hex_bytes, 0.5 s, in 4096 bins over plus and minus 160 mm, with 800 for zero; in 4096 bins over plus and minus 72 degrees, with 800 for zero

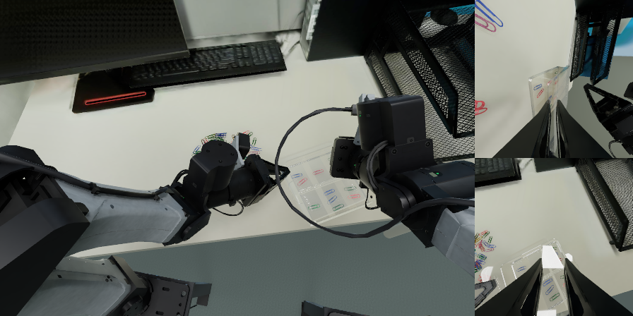R 187 445 229, 8 77 63, 99 0 -13, 34. L 57 494 205, 82 43 37, 40 -90 17, 12. Camera 553, -7 89 44, 100 7 0

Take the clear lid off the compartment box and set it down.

800800800800800800A757E99975B56F57FD7FFFFF
